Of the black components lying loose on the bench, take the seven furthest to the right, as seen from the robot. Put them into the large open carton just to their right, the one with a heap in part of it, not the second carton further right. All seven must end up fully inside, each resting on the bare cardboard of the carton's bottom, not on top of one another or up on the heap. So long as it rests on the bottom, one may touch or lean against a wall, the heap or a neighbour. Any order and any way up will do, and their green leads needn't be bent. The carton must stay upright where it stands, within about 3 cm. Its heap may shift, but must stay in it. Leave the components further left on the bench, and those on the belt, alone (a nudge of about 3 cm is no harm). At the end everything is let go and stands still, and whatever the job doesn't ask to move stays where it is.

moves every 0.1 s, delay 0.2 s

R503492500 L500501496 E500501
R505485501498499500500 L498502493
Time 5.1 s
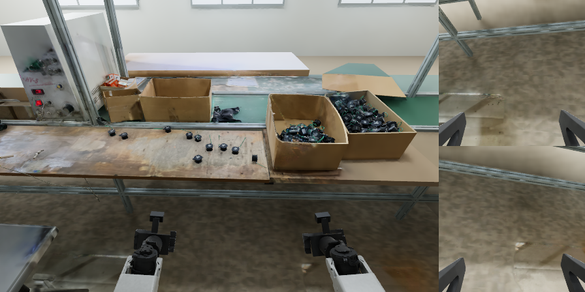C537 R592689366509563577599484501089e582656216 L444686367490561579599516501089e454657216 E500536

R508478502498499501500 L498504488499500500500
R512475503498499500500 L498507482
R512471504498499500500 L498508477499500499500
R511470504498498501500 L498510475499500498500
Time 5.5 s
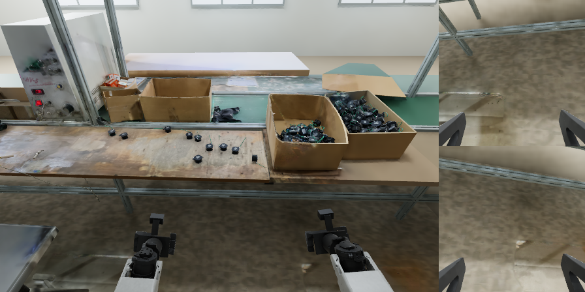C537 R594684366507566575599485503089e585656216 L445687365490561579599515500089e454656213 E500536

R512468504498498501500 L497511471498500498500
R514467504498499500500 L499512468
R513465504498499500500 L499512465498500498500
R513465501496499501500 L499512462498499498500
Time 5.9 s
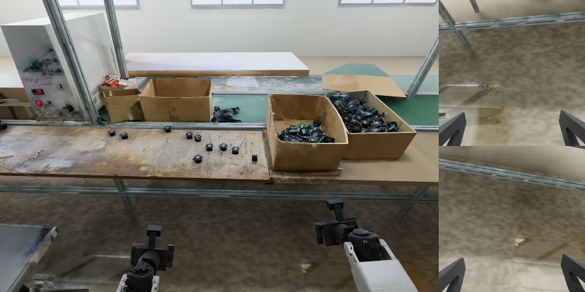C537 R598673366504568573599487506089e592654219 L445690355491562578599514500089e454655204 E500536

R511472502497499499500 L498505476
R512482501497499498500e584461510 L499501490
R516476500496499498500e588456514 L499502486499500499500
R519467500495499499500e592447519 L499503476499500498500
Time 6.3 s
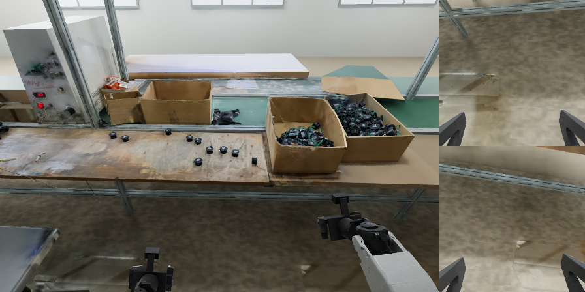C536 R593664367501569573599490508089e601646221 L439696341492565575599511500089e450650192 E500536

R520466501496499499500e580450518 L498505475
R522459502495498499500e580443521 L499513468498500499500
R524455502495498499500e578438522 L499511467498501498500
R522458502496498499500e566443520 L499508472
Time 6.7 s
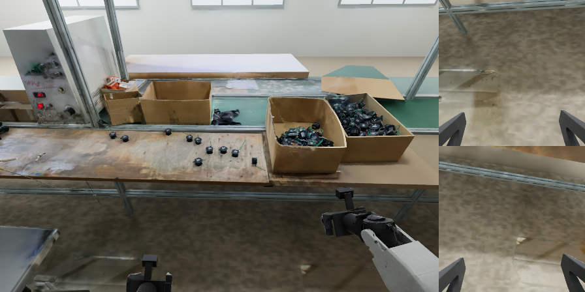C536 R596659367499571570599492510089e620637224 L440697334493565575600510501089e450648186 E500536

R523454502496498499500e563439520 L498509470498500499500
R524451503496498499500e559436520 L498509468
R521455503497499499500e548443517 L498507473499500498500
R522453504497499499500e544442517 L499511469
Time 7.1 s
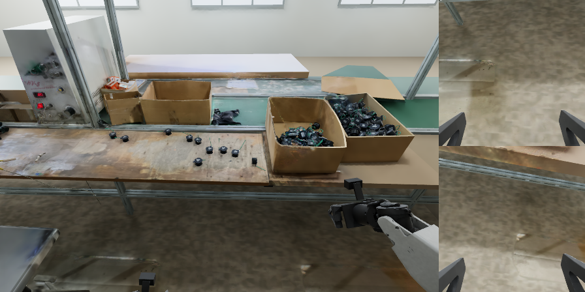C536 R599649366496575566599494513089e637624229 L440701323495567574600508500089e451645176 E500536

R522452505497498499500e541441516 L499510467499500498500
R519460505e531451512 L499507473
R520459506499499498500e527453511 L498509470497500499500
R518459505498499499500 L499509469498500499500
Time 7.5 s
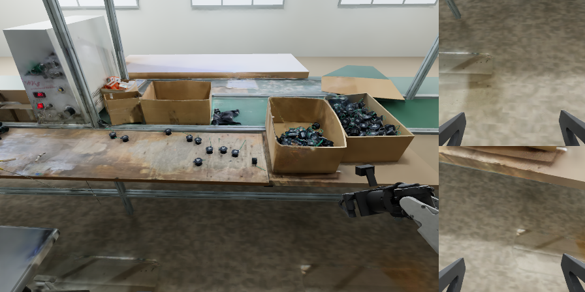C536 R604637366493578562599496516089e651607234 L440705311497568573600505500089e451641167 E500536

R514469505 L499505478
R514469505499499499500e516462506 L499507477499500498500
R513469503498498500500e518452507 L499507474499501498500
R511473502e516456505 L497505481
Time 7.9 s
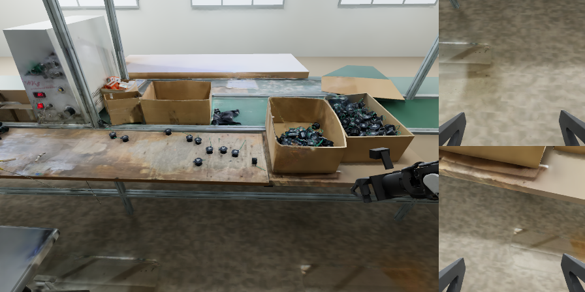C536 R609624368493579560598496517089e659591237 L441709301498570572600503500089e452637159 E500536

R521457508500500499500e515454505 L498506479498500500500
R523452509500500499500 L499505480499500499500
R520452507498499500500e512448506 L498505480
R519452505497498500500e512440505 L498504481499500499500
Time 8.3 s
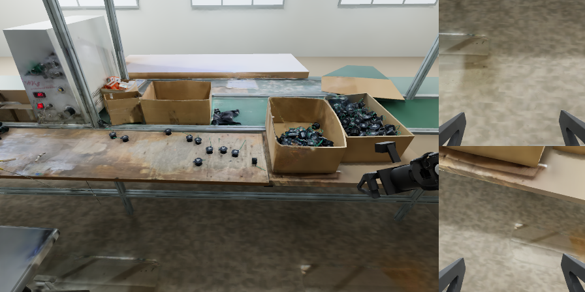C536 R612617367491582557598497520089e664579239 L441712292499571570600502500089e452633153 E500536

R521447504497498500500e512431504 L498505482
R524442504496498501500e512423503 L498503488
R525442504497499501500e511425501 L498500494
R530438503496499501500e511419499 L498499496
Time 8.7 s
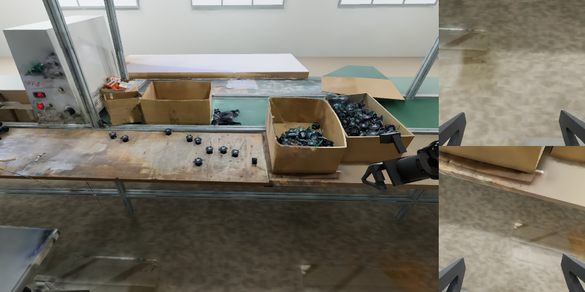C536 R612612368489583555597498523089e666571240 L441714286500572570600501500089e452630150 E500536

R532436503496499501500e511415498 L498499497
R534435502496499501500e510414496 L498500497500500499500
R536438501496500501500e510419494 L498499499
R536440500496501501500e509423492 L498499500
